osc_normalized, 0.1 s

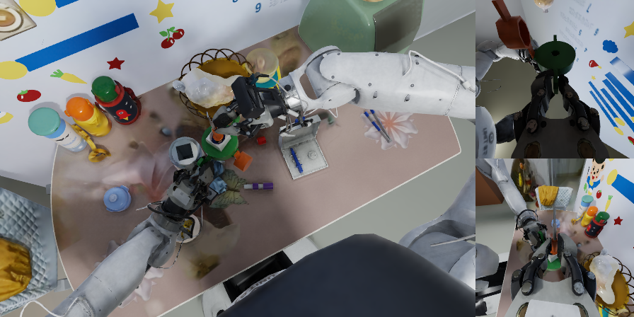R 418 -102 349, 23 93 -28, 97 -25 -1, 10. L 390 -43 270, 34 -87 36, 94 33 -7, 8. Camera 213 -20 914, 22 -14 -97, -54 -84 0

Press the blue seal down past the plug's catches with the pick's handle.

[-0.003, 0.001, -0.011, 0.000, 0.000, 0.000, 1.00, 0.000, 0.000, 0.000, 0.000, 0.000, 0.000, 1.00]
